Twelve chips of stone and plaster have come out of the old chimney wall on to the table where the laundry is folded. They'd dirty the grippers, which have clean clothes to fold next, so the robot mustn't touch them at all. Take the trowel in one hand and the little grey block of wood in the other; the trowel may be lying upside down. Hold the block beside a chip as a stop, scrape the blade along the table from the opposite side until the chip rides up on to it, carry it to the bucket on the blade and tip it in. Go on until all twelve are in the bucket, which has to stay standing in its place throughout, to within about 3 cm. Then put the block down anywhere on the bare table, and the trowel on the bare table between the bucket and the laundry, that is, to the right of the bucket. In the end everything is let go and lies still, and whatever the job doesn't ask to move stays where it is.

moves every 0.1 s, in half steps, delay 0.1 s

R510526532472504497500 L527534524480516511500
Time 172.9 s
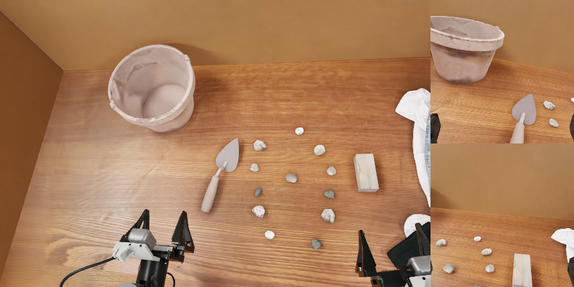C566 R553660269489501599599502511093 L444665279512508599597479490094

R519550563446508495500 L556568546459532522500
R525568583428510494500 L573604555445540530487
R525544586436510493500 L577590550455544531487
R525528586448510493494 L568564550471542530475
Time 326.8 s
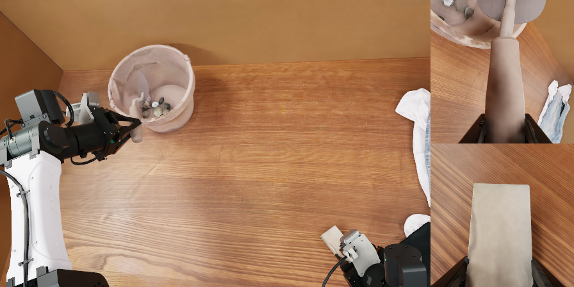C566 R541706261464577554583500555038 L431643323545573552571436529027

L483512492497500525490
L487532493492500511490
L499528493493504504490
L504524493493506501490
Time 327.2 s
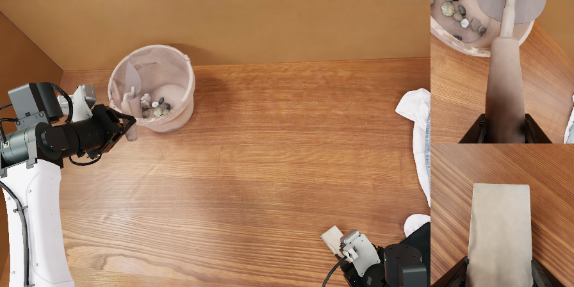C566 R541705261464576554583500555038 L429642323535576554577443529027

L506524494493506499490
L504522496493504499490
L503520497494502497490
L503518497494500497490
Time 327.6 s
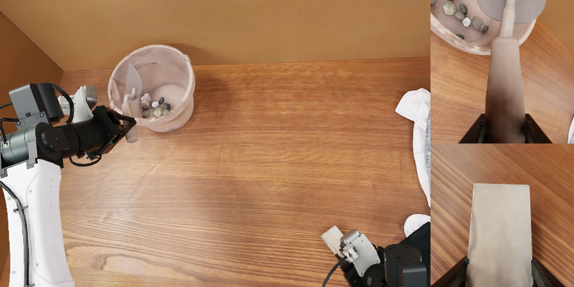C566 R541705261464576554583500555038 L429643322536577553578444528027

L503514500
L501506501
hold
hold
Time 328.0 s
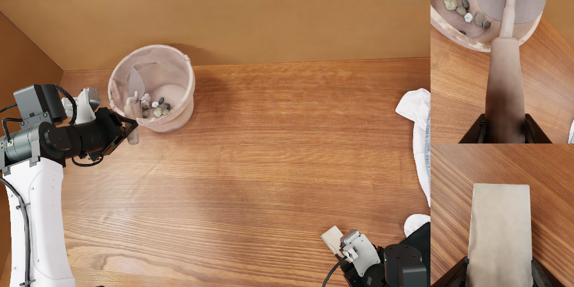C566 R541705261464576554583500555038 L429645322536578551578445530027

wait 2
L548504477499508516490
L594508455496516533490
L631502438498522548490
L631480435506520557490
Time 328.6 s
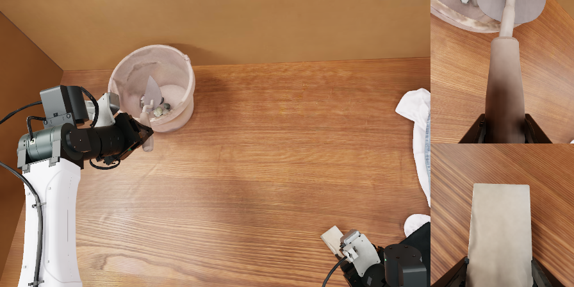C566 R541706261464577554583500555038 L444650316533585541586455523027

L608484444512516556490
L592500455510512555490
L568540494513512544490
L554566528520516534490
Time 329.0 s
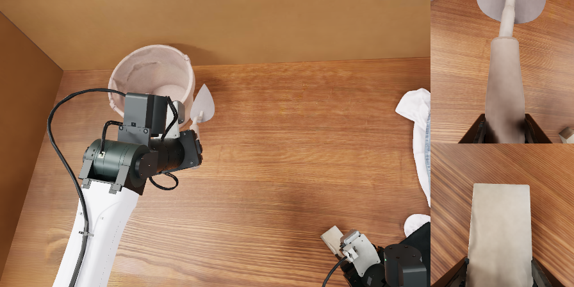C566 R541706261464577554583500555038 L468652308520589540597476504027

L541590555521520524490
L540608565517526522490
L546622562514534520490
L551624556516540518490
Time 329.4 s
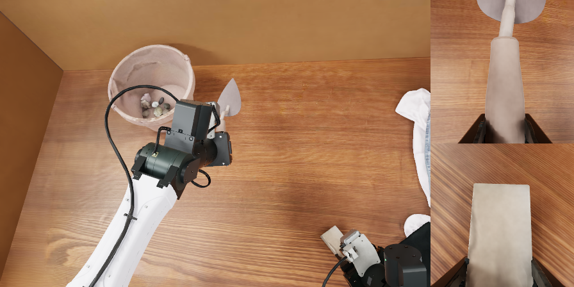C566 R541706261464577554583500555038 L477669319520586548598483489027

L551624548517544517490
L553626541519548515490
L547620524514544514490
L543612511510540513490
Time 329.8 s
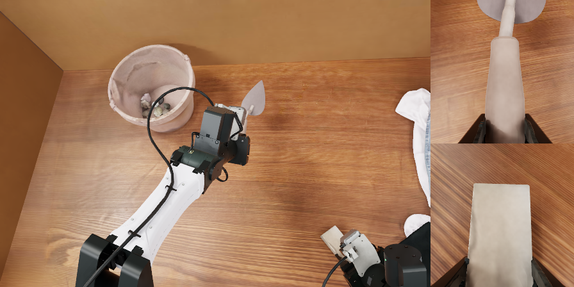C566 R541706261464577554583500555038 L485691328526582551594490467027

L531588497507526510490
L525568491506516506490
L515542490504508504490
L508524497504504501490
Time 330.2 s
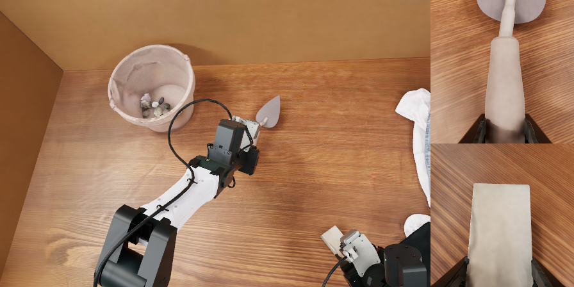C566 R541706261464577554583500555038 L489705326529582549590494457027

L504512501
L504508504
L504506504
L503504503
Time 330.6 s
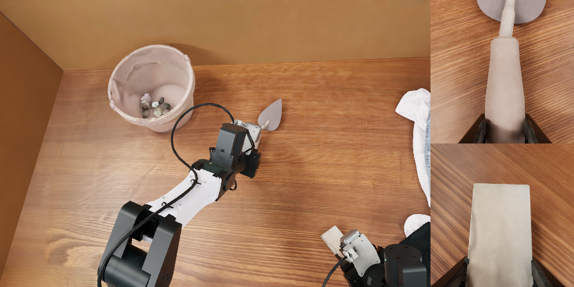C566 R541706261464577554583500555038 L489706326529582550590494457027

L503502503
L503500503
L503500503
L503500503
hold
